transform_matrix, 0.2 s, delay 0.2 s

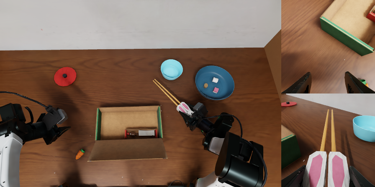R 357 -253 79, 73 64 -24, 66 -76 0, 48. L 273 261 161, 38 -52 -76, -80 -59 1, 39. Camera 78 -32 896, 41 -2 -91, -2 -100 1
right matrix: 0.177 0.655 0.734 0.357 0.158 -0.755 0.636 -0.253 0.971 0.003 -0.237 0.079; gripper: 0.048
left matrix: 0.457 -0.805 0.379 0.273 -0.613 -0.593 -0.522 0.261 0.644 0.006 -0.765 0.161; gripper: 0.039

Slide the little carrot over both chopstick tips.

right matrix: 0.168 0.660 0.732 0.356 0.155 -0.751 0.642 -0.254 0.974 0.006 -0.228 0.082; gripper: 0.046
left matrix: 0.456 -0.805 0.379 0.274 -0.613 -0.593 -0.522 0.261 0.645 0.006 -0.764 0.161; gripper: 0.040
